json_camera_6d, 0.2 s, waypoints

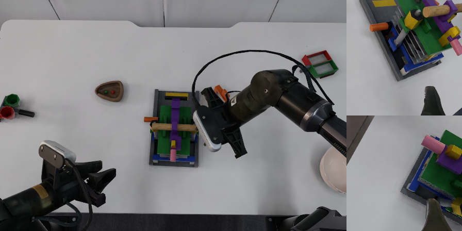R 76 45 666, -45 44 78, -43 -87 24, 34. L -155 121 624, 62 -25 75, 78 26 -57, 40. Camera 858, 0 -38 -92
{"right": {"position": [0.076, 0.045, 0.666], "rotation": [-0.784, 0.228, -0.578, -0.432, -0.868, 0.243], "gripper": 0.034}, "left": {"position": [-0.155, 0.121, 0.624], "rotation": [0.052, -0.935, -0.351, 0.783, 0.256, -0.567], "gripper": 0.040}}

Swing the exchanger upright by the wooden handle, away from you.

{"right": {"position": [0.080, 0.032, 0.668], "rotation": [-0.800, 0.027, -0.600, -0.251, -0.923, 0.293], "gripper": 0.034}, "left": {"position": [-0.156, 0.121, 0.624], "rotation": [0.052, -0.935, -0.350, 0.783, 0.256, -0.567], "gripper": 0.040}}
